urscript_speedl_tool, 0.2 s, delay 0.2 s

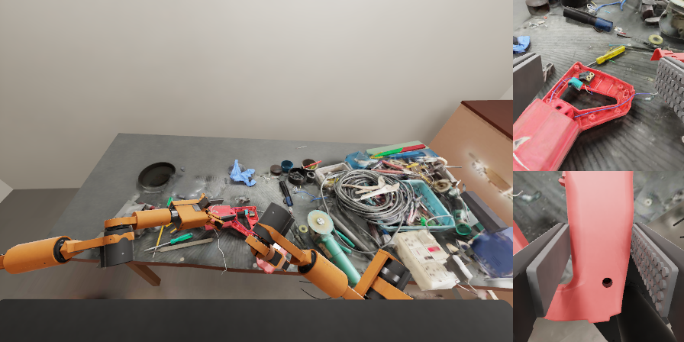R 63 716 272, 19 94 28, 80 1 -60, 41. L -97 611 399, 67 56 48, 58 0 -81, 71. Base. Camera 800, 0 73 69, 100 0 0

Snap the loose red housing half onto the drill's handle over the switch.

speedl(in_tool([0.035, -0.038, 0.012, 0.08, -0.01, -0.23]), a=5) # right
rq_move(179) # right
speedl(in_tool([0.000, 0.000, 0.000, 0.00, 0.00, 0.00]), a=5) # left
rq_move(0) # left
set_base([0.000, 0.000, 0.00])
